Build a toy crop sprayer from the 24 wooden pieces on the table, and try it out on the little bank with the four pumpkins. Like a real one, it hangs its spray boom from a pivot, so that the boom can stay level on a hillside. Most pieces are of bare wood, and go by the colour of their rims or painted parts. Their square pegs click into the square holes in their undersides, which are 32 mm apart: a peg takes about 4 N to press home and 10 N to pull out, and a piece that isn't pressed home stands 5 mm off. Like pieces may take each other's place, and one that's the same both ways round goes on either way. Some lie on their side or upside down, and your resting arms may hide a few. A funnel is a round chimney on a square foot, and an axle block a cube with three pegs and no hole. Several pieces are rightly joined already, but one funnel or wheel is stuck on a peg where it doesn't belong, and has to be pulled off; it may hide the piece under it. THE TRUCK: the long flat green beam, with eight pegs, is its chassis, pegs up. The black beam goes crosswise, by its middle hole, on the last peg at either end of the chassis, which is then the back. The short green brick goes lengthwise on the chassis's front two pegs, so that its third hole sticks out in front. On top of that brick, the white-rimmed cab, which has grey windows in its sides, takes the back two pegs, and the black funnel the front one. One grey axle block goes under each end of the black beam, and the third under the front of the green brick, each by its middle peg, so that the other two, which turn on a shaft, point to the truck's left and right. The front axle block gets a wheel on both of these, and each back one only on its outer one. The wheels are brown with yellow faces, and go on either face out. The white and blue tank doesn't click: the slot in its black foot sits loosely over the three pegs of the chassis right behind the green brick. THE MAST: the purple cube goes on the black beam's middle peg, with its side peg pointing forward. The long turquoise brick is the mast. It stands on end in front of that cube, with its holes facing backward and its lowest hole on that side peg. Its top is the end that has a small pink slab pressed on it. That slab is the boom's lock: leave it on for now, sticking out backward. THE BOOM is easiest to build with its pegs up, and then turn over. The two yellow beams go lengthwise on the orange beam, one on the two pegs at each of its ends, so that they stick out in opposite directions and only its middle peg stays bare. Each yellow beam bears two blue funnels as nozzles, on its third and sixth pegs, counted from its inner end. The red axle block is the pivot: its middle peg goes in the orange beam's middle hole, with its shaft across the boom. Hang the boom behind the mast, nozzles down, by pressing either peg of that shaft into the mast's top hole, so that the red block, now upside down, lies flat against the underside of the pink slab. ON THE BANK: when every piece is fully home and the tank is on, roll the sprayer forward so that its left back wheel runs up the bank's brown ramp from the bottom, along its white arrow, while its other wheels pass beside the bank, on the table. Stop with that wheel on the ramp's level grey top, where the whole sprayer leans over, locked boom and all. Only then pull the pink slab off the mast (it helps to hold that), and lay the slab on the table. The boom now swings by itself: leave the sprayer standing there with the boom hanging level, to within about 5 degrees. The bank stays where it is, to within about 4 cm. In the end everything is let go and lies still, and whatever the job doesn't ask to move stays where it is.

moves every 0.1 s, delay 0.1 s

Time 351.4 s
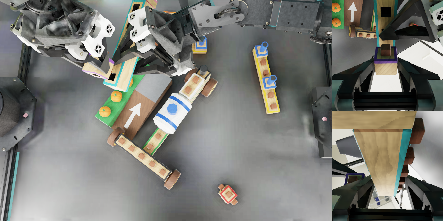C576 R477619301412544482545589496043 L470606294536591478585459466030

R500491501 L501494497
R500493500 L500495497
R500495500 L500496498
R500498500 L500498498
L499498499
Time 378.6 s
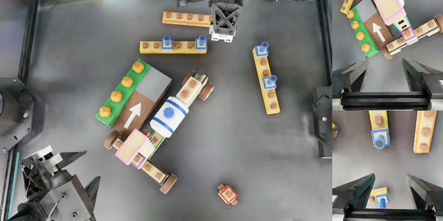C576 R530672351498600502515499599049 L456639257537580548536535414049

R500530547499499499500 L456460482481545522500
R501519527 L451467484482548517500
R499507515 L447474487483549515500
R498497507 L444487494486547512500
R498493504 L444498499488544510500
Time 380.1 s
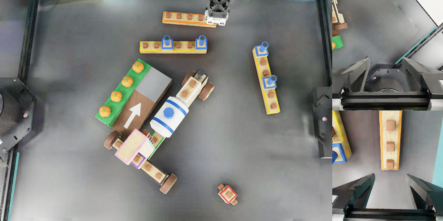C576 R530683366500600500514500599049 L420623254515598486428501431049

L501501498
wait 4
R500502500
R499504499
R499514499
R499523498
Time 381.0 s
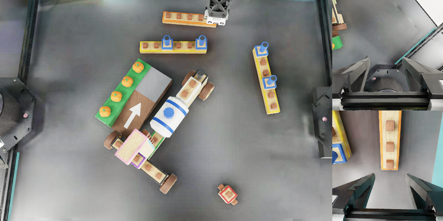C576 R529683366499600501514499599049 L420624254514598486428500431049

R501531497
R502534496498500497500
R504528495498500497500
R504522495498500497500
R504515495498500498500
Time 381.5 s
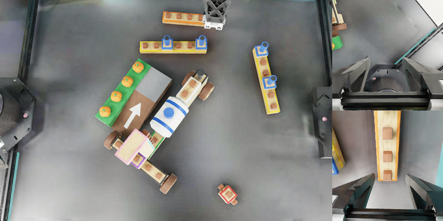C576 R529689367498600502514498599049 L420624254514598486427500431049

R504514495497500497500
R503512495498500498500
R503511496
R502509496499500498493
R503510495498500498493
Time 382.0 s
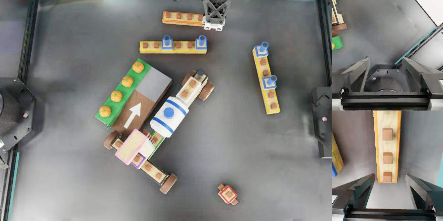C576 R529691367499600502514498599047 L420624254514598486427500431049

R502508496
R502506496
R501503498
R500502498
R500501499500500500460
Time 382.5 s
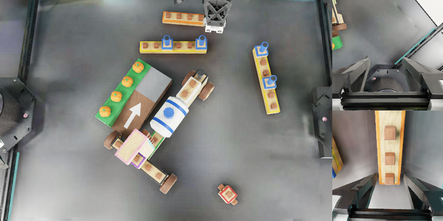C576 R530693366500600500514500599042 L420624254514598486427500431049

R500501500500500500460
R499500500500500500470
R499499500500500500470
R499499500500500500470
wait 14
R500497500
R500496500
R505489500
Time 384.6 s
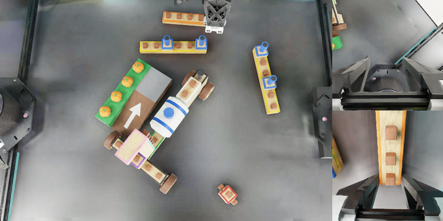C576 R530693365501600500514500599031 L420624254514598486427500431049

R509481500
R530480499502497501490
R549483497502496501490
R566490495503496501490
R574495491503496501490
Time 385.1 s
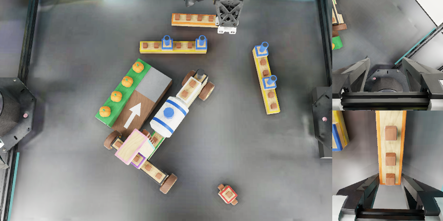C576 R540689363501600500509500600031 L420624254514598486427500431049

R561503489503496501490
R547509489502497500490
R527512492
R515512496
R508509499
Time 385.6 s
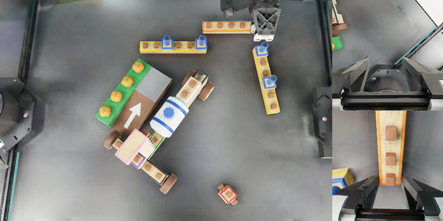C576 R559691358501600503503497600031 L420624254514598486427500431049

R507507499
R507505499
R508505499
R508505499
R508505499
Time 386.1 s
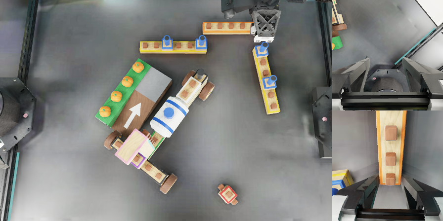C576 R559692358500600504503496600031 L420624254514598486427500431049

R506503501
R503502500
hold
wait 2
R500501499500500500516
R500501499500500500516
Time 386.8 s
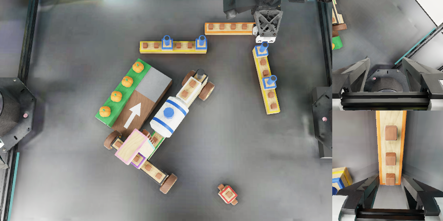C576 R561693358500600503504497600032 L420624253514598486427500431049

R501501500500500500513
hold
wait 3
R500497500
R500494500
R499484500
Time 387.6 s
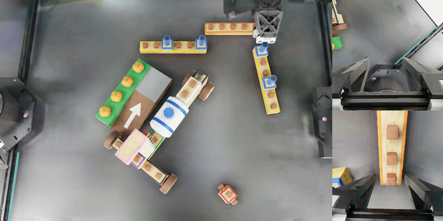C576 R561693358501600503504497600045 L420624253514598486427500431049

R499475500
R491460498503493503505
R484451496506487505505
R472444484510474507500
R464442472513463508500
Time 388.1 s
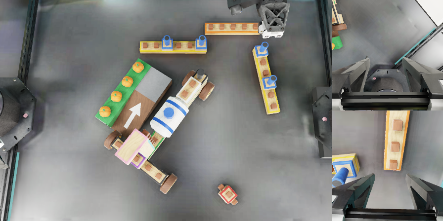C576 R560681357498600506493494600049 L420624253514598486427500431049

R466452452512453506500
R474464441510449503500
R486479433507447500500
R495490429506447498500
R508503430503449495500
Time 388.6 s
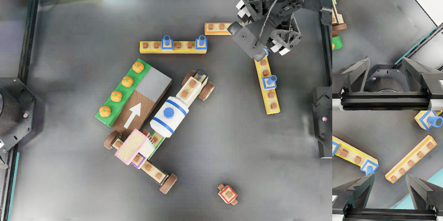C576 R549664336484598514427478565050 L420624253514598486427500431049

R517513431502450493500
R529527439499456489500
R536537444497461486500
R535541459496473486500
R528540470496481488500
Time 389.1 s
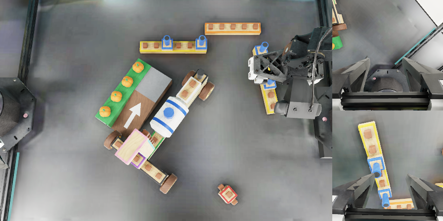C576 R559673310490599505400490502050 L420624253514598486427500431049

R517529483497490492500
R509519490498495495500
R504510495499498498500
R503506496
R502503496
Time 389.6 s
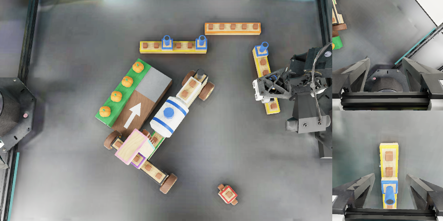C576 R565682305497600502401497490050 L420624253514598486427500431049

R502503496
R502503496
R502502497
R501501498
R501501499
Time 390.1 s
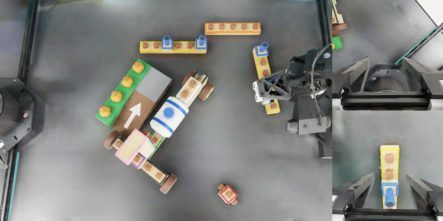C576 R565683304498600501401498489050 L420624253514598486427500431049

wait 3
R500502500
R500505500
R499513500499500500500
R499521500
R500523501
R500522502
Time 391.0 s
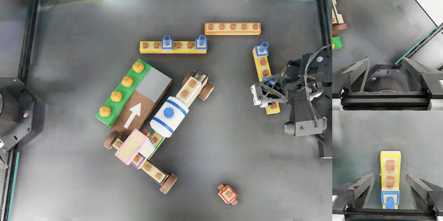C576 R565688303499600500401499489050 L420624253514598486427500431049

R500515501
R499508501
R500504501
R501502501
hold
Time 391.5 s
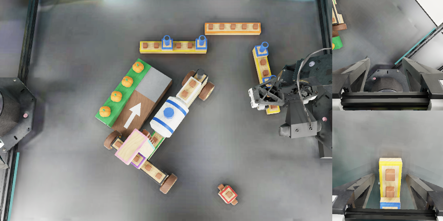C576 R565693303499600500401499488050 L420624253514598486427500431049

hold
R500500502500500500491
R501500502500500500491
R500500502500500500495
hold
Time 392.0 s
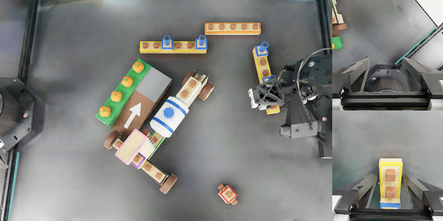C576 R565693303499600500401499488042 L420624254514598486427500431049

hold
hold
R500500500500500500460
R501500500500500500460
R499499500500500500470
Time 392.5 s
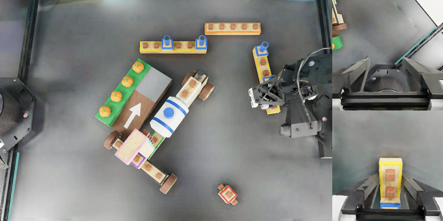C576 R565693303499600500401499488031 L420624254514598486427500431049

R500500500500500500470
R499499500501500500470
hold
hold
hold
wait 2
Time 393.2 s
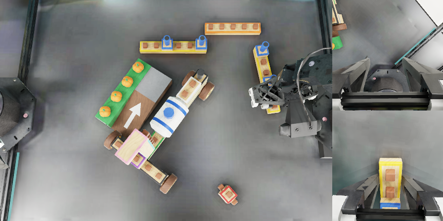C576 R565693304500600500401500489031 L420624253514598486427500431049

R500497499
R500495500
R496487505500505501490
R493479509500511500490
R483478527499528500490
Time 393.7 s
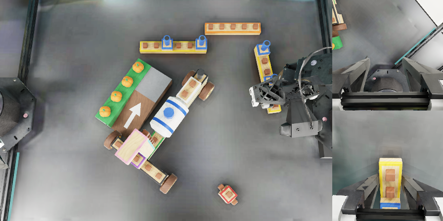C576 R565691304500600500400500491031 L420624253514598486427500431049

R474481543499543501490
R474486558499554500490
R476489564499557500490
R481490570500558501490
R486492573500558501490
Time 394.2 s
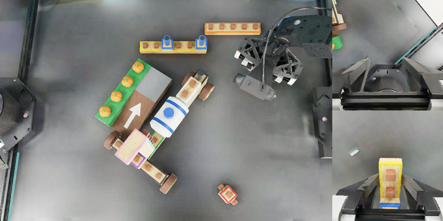C576 R555684324500600499420501560031 L420624253514598486427500431049

R494494575500558501490
R500494577500557501490
R505501565500546501490
R506506553500536501490
R504507531500520501490
